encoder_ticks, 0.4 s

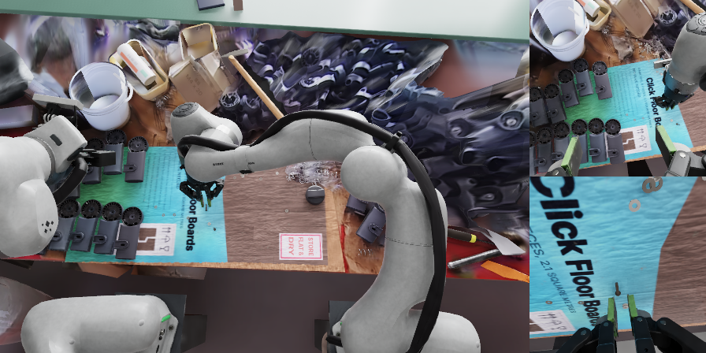R joints -2 69 64 -93 -42 107 66, 352 168 40, -43 -5 -90, 11 -99 0, 17. L joints 5 -63 6 -161 1 126 11, 345 363 400, 46 0 -89, -2 -100 -1, 87. Camera 33 -35 1141, 35 2 -94, 4 -100 -1
2025,2828,2774,988,1568,3264,2803,17,2101,1333,2116,217,2062,3476,2169,87

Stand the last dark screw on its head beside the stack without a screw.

2057,2848,2750,1044,1598,3242,2777,17,2101,1333,2116,217,2062,3476,2169,87
